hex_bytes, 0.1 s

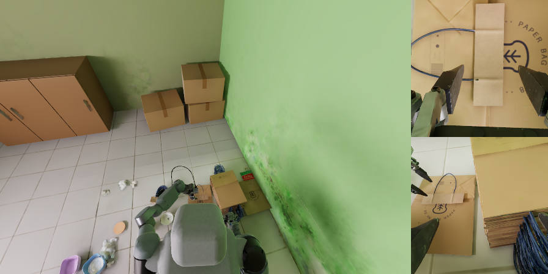R 184 1296 385, -17 57 80, 98 2 19, 101. L -44 1472 573, 47 88 9, 11 4 -99, 59. Camera 1545, 2 75 66, 100 -3 0

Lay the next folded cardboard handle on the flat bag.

8008008008008008000007C48127538087BE81B695
